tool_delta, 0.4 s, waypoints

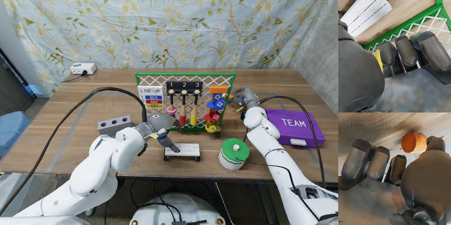R 312 599 670, -40 71 58, -81 3 -59, 55, tips -59 -129 237, -59 -198 238, -22 -139 139, -2 -145 134, 13 -153 126. L 12 526 354, 28 96 -1, 4 0 100, 68, tips -60 132 219, -63 216 220, -21 151 135, -3 156 125, 14 163 110. Camera 630, -2 73 69, 100 2 0

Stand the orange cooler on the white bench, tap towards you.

R499500521500500500501 L500500500500500500502t500501500i500499500r500500500
